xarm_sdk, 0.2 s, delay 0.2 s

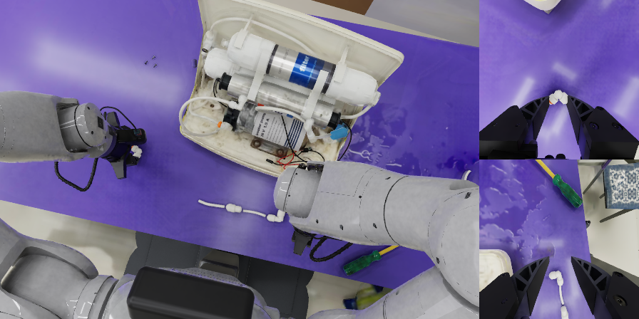R 185 -171 75, -15 -18 -97, -98 15 12, 40. L 270 255 12, 7 -15 -99, -91 -41 0, 36. Camera 150 -32 945, 16 4 -99, 21 -98 0
right.set_servo_cartesian([185.1, -170.6, 75.3, 172.7, -11.5, -97.1])
right.set_gripper_position(374)
left.set_servo_cartesian([269.7, 254.7, 12.4, 179.9, -9.7, -65.7])
left.set_gripper_position(343)

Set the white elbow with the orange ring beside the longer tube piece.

right.set_servo_cartesian([185.0, -170.4, 75.2, 172.7, -11.5, -97.1])
right.set_gripper_position(375)
left.set_servo_cartesian([270.2, 254.6, 49.6, 180.1, -9.8, -65.7])
left.set_gripper_position(296)
